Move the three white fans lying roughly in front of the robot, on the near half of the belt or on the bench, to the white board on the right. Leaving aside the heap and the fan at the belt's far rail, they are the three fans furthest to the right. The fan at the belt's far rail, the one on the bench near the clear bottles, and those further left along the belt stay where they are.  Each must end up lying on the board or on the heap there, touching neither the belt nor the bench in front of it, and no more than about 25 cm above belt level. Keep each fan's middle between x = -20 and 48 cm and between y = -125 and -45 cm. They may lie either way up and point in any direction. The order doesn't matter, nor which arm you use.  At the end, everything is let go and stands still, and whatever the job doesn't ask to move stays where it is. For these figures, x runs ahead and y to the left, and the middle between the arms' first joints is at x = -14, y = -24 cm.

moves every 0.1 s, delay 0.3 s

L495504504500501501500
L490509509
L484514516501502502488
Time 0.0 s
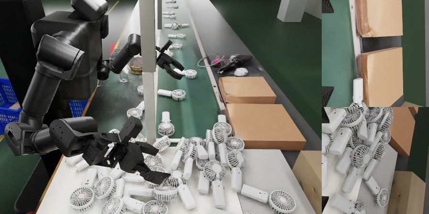C534 R507655392577558529534501406108e385636413 L538656561581557487484500401108e414653574

L479519518501504504488e476494524
L477520522502503504483e474492526
L477520524502502504488
L477521521501503504486
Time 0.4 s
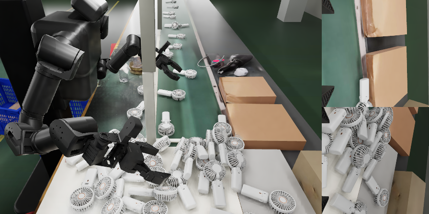C534 R507655392577558529534501406108e385636413 L533659564579559484481499402103e409652577

L478521522501503504490
L477522522502503504486
L477521521502503504490e473485520
L476521521501503504492e474483520
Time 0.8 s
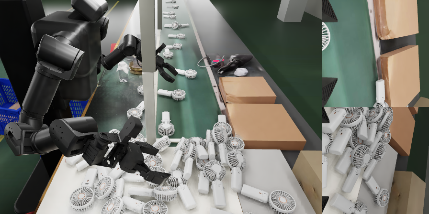C534 R507655392577558529534501406108e385636413 L524667572576563481476500403086e398648586

L476521524502503504500
L485515514502502503500
L487513512501501502500
L487512512501502502500
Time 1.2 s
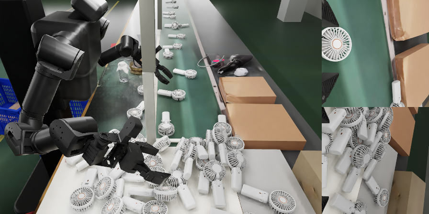C534 R507655392577558529534501406108e385636413 L515674580572566478471500404074e389643593

L485514514501502503500
L491507508
L492507507501501502500
L493507506
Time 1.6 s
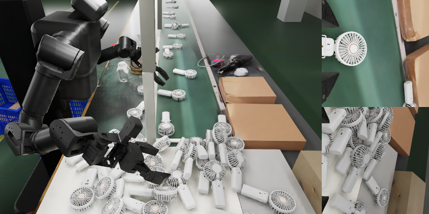C534 R507655392577558529534501406108e385636413 L510679585569569477468501405073e383639595

L493507507
L493506506500501501500
L494506506
L495505506501501501500
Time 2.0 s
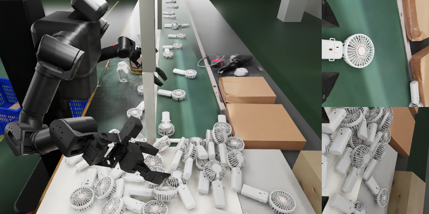C534 R507655392577558529534501406108e385636413 L507681587568570477467501406073e381637597

L494505505
L495504504
L496504503
L498502501
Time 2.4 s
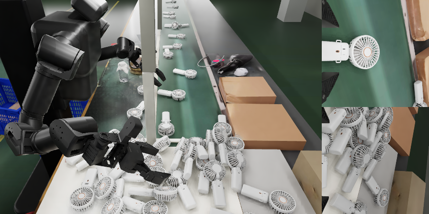C534 R507655392577558529534501406108e385636413 L505683590567571476465501406073e379636598

hold
hold
hold
L502510498500501501500
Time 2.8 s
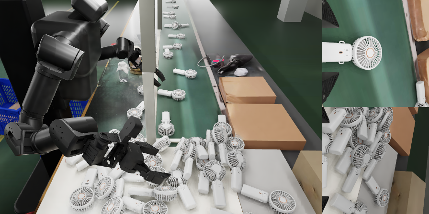C534 R507655392577558529534501406108e385636413 L504684590567571476465501406073e378635598

L504520495500502502500
L505522494
L505519495
L504515497500501500500
L502509498
L502507499
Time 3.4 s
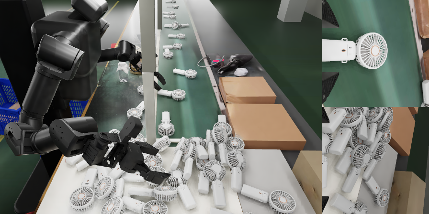C534 R507655392577558529534501406108e385636413 L505691589565572475464501407073e380636598

L503507499
L502508500
L502507500
L502507500
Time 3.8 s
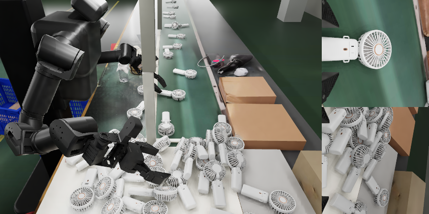C534 R507655392577558529534501406108e385636413 L506695588565572474463500407073e381637598

L503507499
L502506499
L501503500
hold
